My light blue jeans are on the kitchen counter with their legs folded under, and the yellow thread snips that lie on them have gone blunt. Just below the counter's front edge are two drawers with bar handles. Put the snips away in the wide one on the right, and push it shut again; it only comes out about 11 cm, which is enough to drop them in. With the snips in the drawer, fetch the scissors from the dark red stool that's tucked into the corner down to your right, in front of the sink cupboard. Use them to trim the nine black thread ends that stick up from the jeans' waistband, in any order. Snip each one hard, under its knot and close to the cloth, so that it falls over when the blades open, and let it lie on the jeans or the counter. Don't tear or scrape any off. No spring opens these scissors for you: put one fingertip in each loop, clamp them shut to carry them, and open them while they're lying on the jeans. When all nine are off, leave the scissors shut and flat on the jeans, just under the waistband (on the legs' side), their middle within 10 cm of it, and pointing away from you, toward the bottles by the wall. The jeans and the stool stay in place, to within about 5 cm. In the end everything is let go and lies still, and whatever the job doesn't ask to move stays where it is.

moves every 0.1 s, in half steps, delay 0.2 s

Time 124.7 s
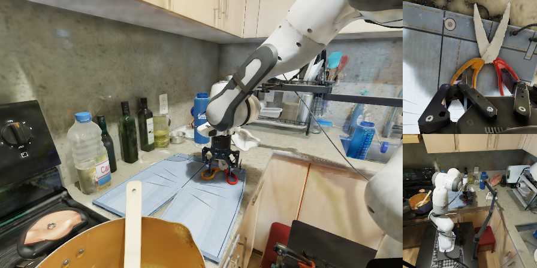C520 R521605415500600500596499472072e578471338

hold
hold
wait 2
R500500497500500500484
R498498494500500500484
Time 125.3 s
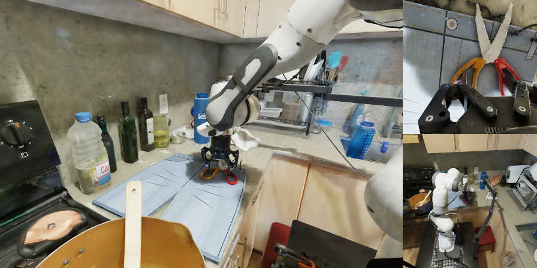C520 R520605415500600500596500472072e578471338

R498498494500500500471
R499498496500500500481
R501496494500500500460
R502496496500500500460
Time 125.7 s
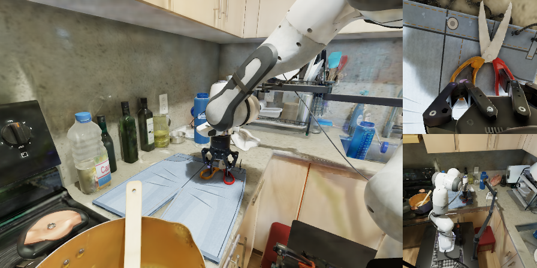C520 R520605415500600500596500473051e578471338

R502498496500500500463
R505494494500500500473
R505494494500500500474
R505492494500500500474
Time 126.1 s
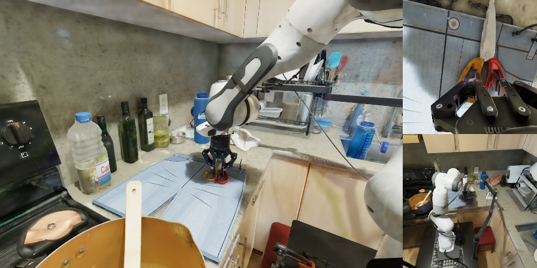C520 R520604415500600500596500473026e578471337

R502484480500500500474
R501476469
R504478441
R514478413
R522482394
R525482386
